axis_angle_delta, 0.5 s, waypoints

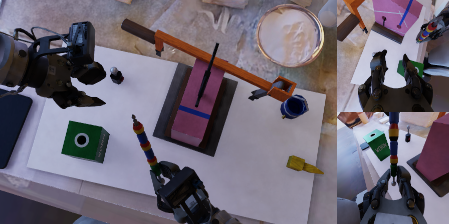R 249 61 72, 38 87 -31, 87 -45 -19, 17. L 346 214 148, 18 -74 -65, -88 -41 23, 39. Camera 222 25 864, 18 7 -98, 36 -93 0

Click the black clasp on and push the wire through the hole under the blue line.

right position: 0.0 0.0 0.0; rotation: -0.67 -0.32 -0.67 0.1; gripper: 0.0
left position: 5.1 3.5 -8.4; rotation: 0.00 -0.99 -0.17 13.5; gripper: 4.0
